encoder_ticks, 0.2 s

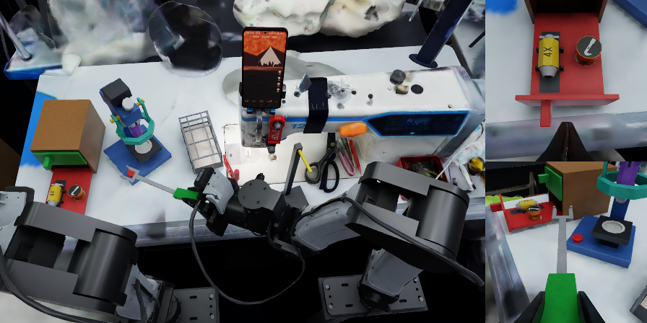R joints 59 95 23 56 -2 -1, 203 147 115, 45 85 -26, 88 -47 1, 21. L joints 76 88 53 -47 41 77, 172 453 103, 67 -4 -75, -7 -100 0, 0. Camera -105 65 826, 47 -4 -88, -8 -100 0
2724,3130,2315,2688,2021,2032,21,2917,3047,2654,1517,2517,2925,0

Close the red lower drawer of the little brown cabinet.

2862,3055,2254,2641,2378,2153,0,2917,3047,2654,1517,2517,2925,0
